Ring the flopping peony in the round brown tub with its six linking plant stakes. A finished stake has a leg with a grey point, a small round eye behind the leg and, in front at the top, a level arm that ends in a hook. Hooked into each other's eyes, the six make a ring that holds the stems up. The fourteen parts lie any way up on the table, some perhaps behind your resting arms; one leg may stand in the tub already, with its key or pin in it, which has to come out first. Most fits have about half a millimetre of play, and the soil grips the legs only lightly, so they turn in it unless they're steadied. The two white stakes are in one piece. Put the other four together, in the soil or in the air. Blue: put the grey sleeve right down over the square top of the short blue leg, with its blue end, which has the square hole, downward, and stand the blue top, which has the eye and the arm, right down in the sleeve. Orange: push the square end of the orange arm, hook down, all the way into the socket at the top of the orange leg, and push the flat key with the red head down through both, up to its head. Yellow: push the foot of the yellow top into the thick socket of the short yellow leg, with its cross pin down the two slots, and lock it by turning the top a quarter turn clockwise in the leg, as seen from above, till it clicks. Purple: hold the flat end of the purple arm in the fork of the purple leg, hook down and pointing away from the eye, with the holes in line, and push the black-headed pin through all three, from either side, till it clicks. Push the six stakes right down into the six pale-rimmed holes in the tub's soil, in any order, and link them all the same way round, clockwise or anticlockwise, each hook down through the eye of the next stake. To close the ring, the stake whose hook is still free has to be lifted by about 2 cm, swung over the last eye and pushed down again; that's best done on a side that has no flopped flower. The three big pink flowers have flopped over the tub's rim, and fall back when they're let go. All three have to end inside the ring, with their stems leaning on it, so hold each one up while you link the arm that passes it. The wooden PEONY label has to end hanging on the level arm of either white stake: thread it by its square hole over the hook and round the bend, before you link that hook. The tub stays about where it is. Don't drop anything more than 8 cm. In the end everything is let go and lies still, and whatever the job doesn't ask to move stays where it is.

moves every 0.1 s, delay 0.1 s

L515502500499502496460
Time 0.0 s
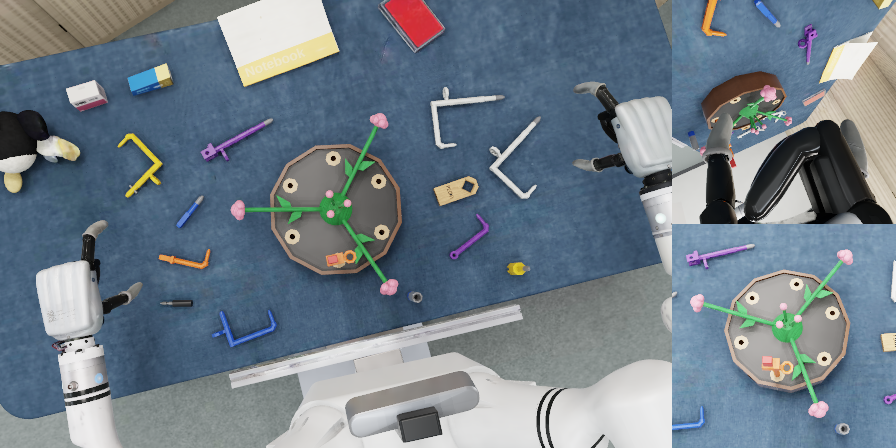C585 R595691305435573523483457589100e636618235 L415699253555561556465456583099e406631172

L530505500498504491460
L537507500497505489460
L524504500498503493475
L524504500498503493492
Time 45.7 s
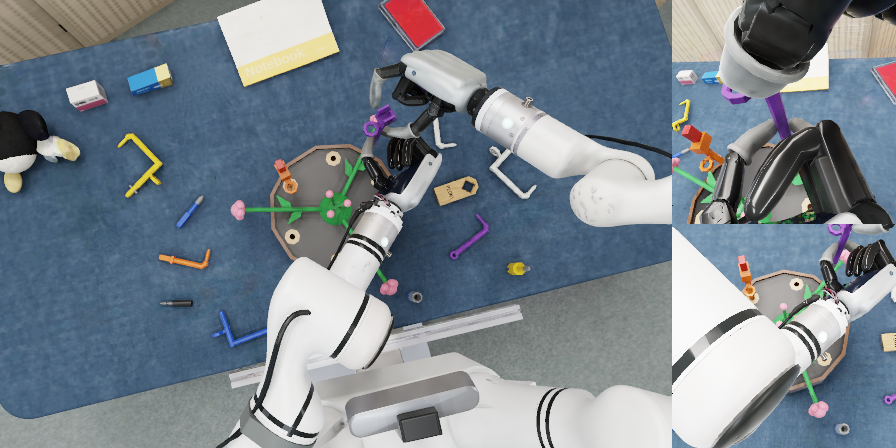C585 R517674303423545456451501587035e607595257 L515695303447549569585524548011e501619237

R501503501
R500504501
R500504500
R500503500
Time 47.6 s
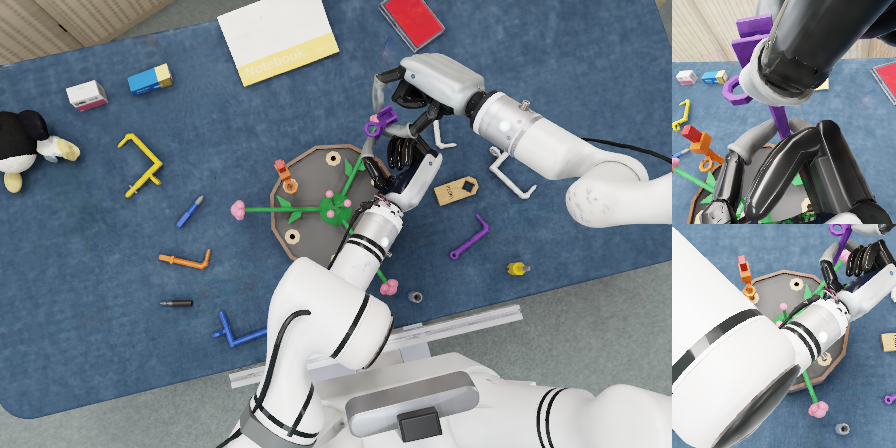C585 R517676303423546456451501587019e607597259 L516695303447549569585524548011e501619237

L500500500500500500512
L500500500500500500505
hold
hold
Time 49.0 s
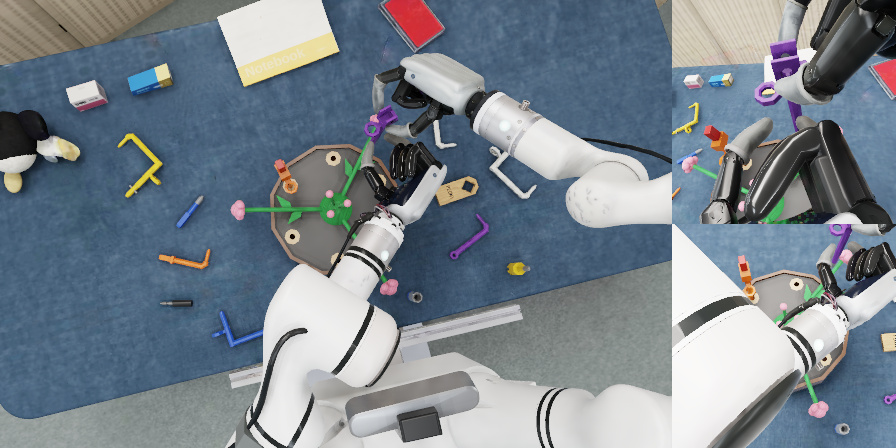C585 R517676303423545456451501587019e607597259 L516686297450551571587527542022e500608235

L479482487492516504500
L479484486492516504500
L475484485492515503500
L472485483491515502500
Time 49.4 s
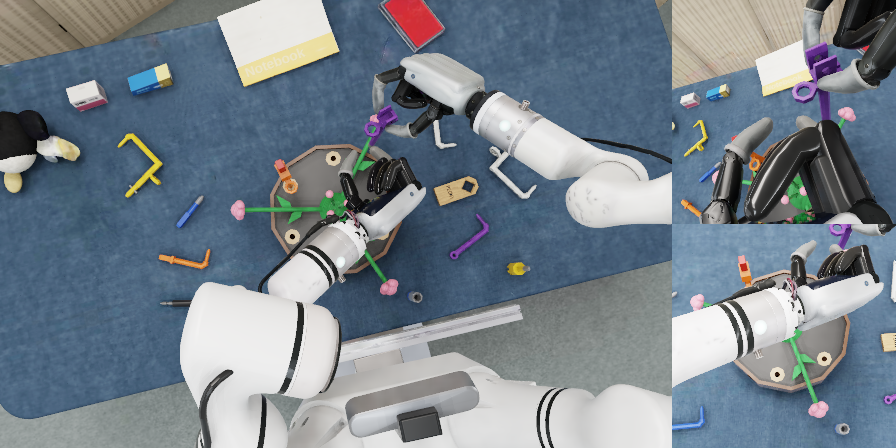C585 R517676303423545456451501587019e607597259 L508679291464557574592534518023e487594234

L480490489494510501500
L478493491496504498500
L471495488494501494500
L467494488494500493500
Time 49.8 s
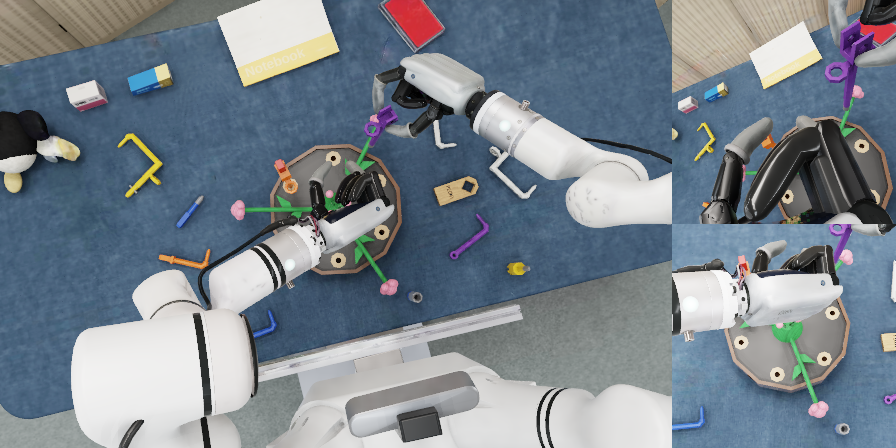C585 R517676303423545456451501587019e607598259 L499676285474565571594533504023e473586232

R488496496502495503490 L468496488495498491500
R477492493504490505490 L466499488495495489500
R477493493504489505490 L470500491496495490500
R475492494504488506490 L471502492496494489500e464511499
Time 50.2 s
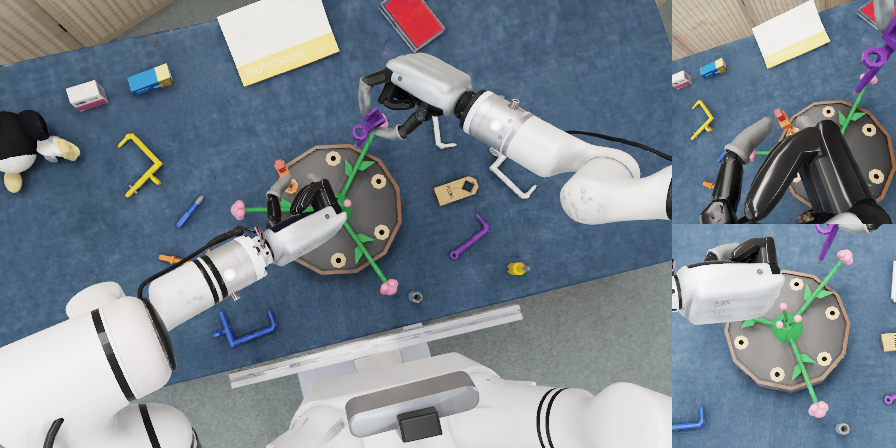C585 R512674301424543451444495583019e608602260 L485675281481574565598521506023e459588233

R470491492505486506490 L469504491495491487500e461516498
R479494494505491504490 L478503494497493491500
R479494494505491504490 L481504495498494491500
R472491493505488506490 L477507494497491488500
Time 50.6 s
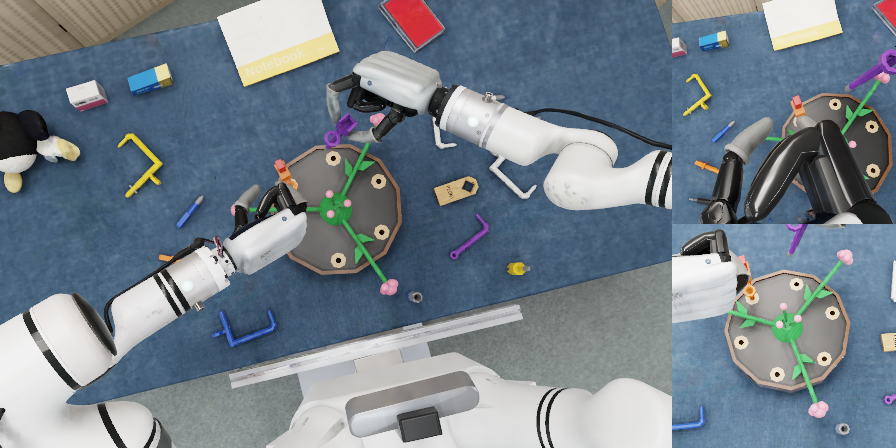C585 R502671298429540442432486572019e609611263 L475676278486579559599506515023e446594233

R479493495505490504490 L482507495497493492500
R480497494505489503490 L484507496498493491500
R472495491506486505490 L479509496498490488500
R470499484508482503490 L474513495496487486500
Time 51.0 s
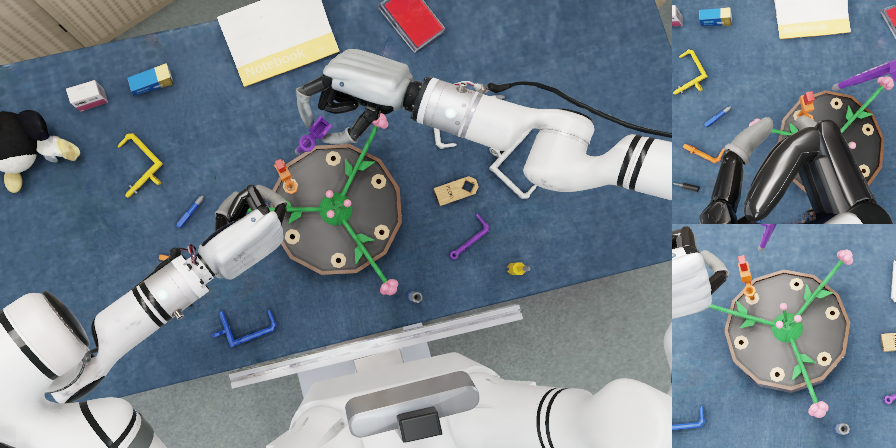C585 R492668296436537433424478561019e604618266 L467679276491583555596493526023e437602232

R474503481506481501490 L475512496497487486500
R482511479505481497490 L475512496497488486500
R488517476503482494490 L474513495497488486500
R497523476502484491490 L474512496497487487500
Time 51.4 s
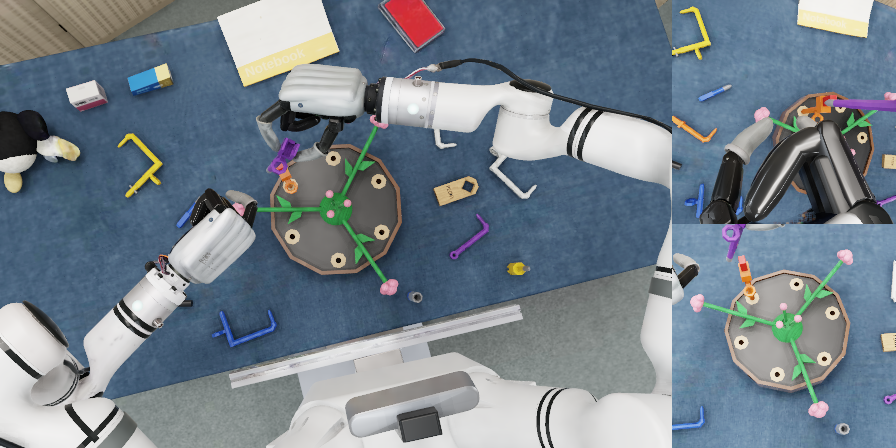C585 R483670288455541421411475538019e589617271 L456684274499587549587476544023e427612229

R502526475501484489490 L475513495497487487500e477520480
R502516485500491493490 L485507498499493492500e482510483
R503516486500492493490 L485507497498493493500
R506522482499490490490 L480509497498490489500
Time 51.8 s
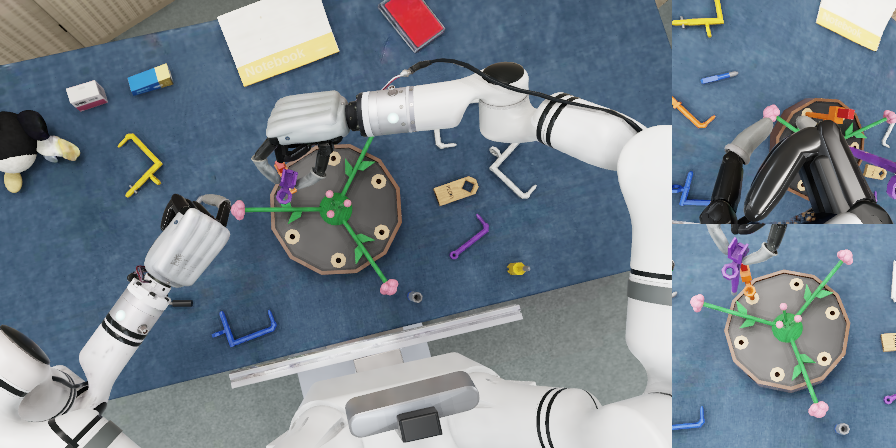C585 R483678280474545414403487522019e579616272 L448689272506588547574465557023e420620223

R505518484500491492490 L484508497499492492500
R505518484500491492490 L485507497499493492500
R506523481500489489490 L480509497498490489500e487510480
R504518484500491492490 L483508498498492493500e488506482
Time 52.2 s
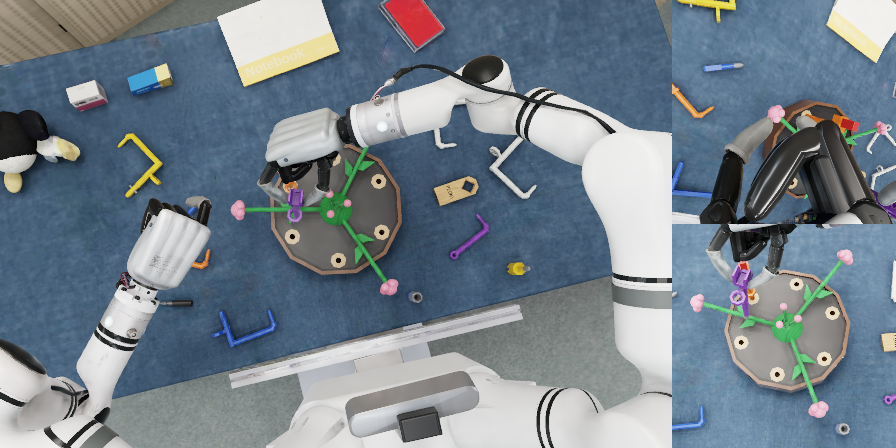C585 R485686274492546411400500510019e572616272 L441692271513588545561457566023e416625218

R505517485500492493490 L484508497498492492500
R507523481499490490490 L480509496498490489500
R505518483499491492490 L484508497498493493500
R504515486500492493490 L494502499499498498500
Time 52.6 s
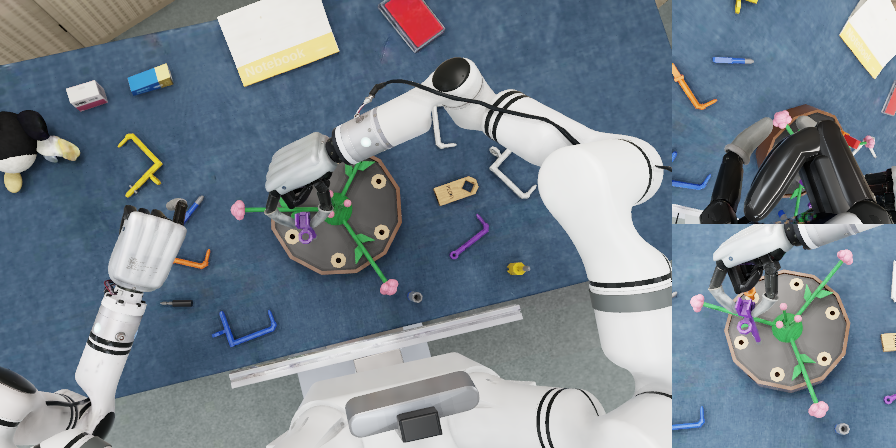C585 R488695266508544411401513497019e564618271 L434696270519588544546452574023e413629212

R504516488500493493490 Le496498493
R504516485499492493490 Le496499493
R504511490499494495490
R503509492500495496490
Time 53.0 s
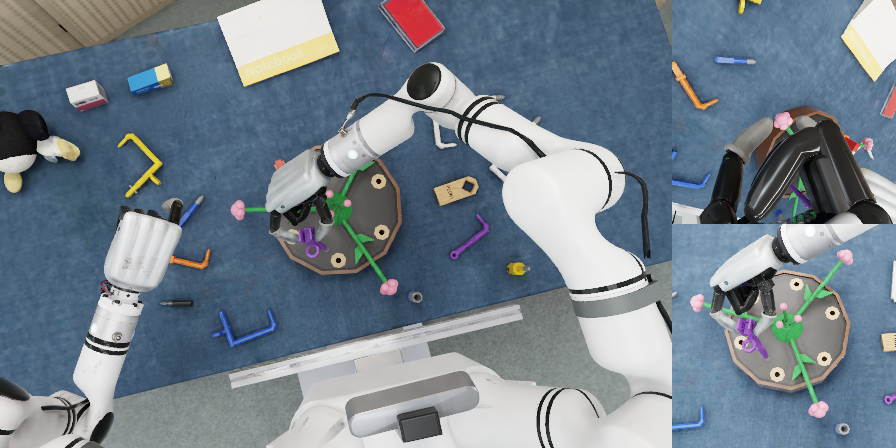C585 R489701262521542412403522488019e557622269 L433696270520588544545452575023e412628211

R502508493500496496490
R502507493500496497490
R502506494500497497490
R502506495500497497490
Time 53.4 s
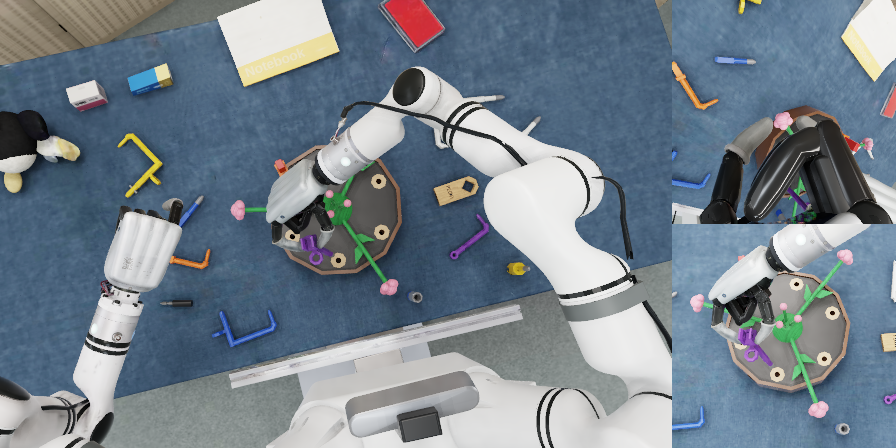C585 R490704259527541413405527483019e554625268 L433696270520588544545452575023e412628211

R501505495500497497490
R502505495500497497490
R501504496500497498490
R501502498 Le498500495
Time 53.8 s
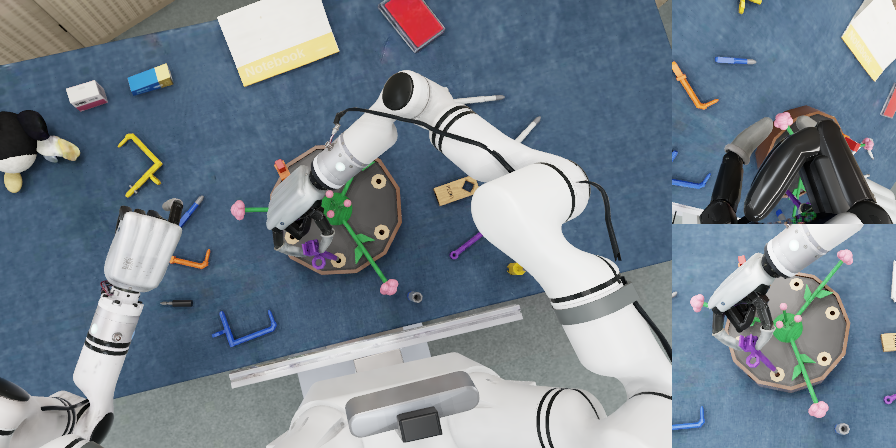C585 R491706257532539414407530479019e551626267 L433696270520588544545452575023e412628210

Le498500495
hold
hold
hold
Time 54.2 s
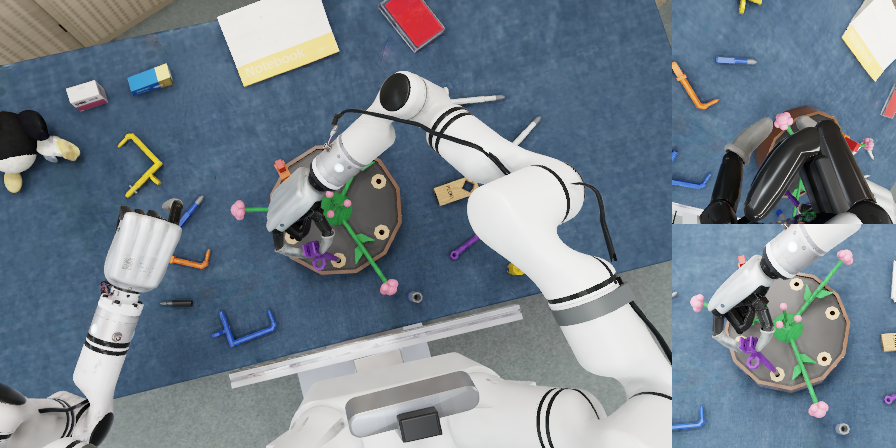C585 R491706257533539414407531478019e551627267 L433696270520588544545452575023e411628209

R507500497501500506490
R514499496503500512490
R509498498501503507490
R506497499501503506490
R508498498502501509490
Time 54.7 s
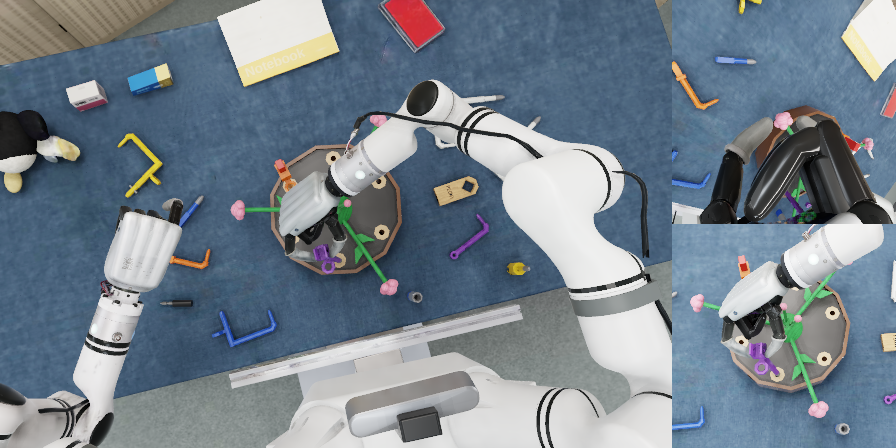C585 R495706255529545416405521479019e559623270 L433696270520588544545452575023e411628209

R510499498501502508490
R505499499500502504490
R504498500500501504490
R504499500502501505490
